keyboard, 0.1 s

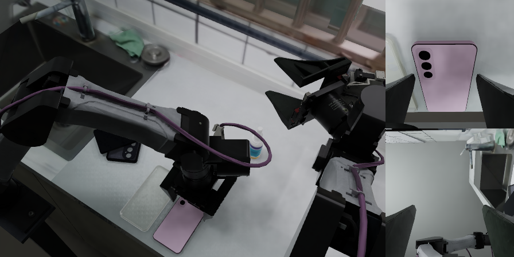R 163 505 470, -47 0 88, -1 100 -1, 87. L -4 749 320, 7 99 10, 84 0 -55, 80. Camera 769, 0 82 57, 100 0 0

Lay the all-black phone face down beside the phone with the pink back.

R> x1 L> a1 r6 w1 l1
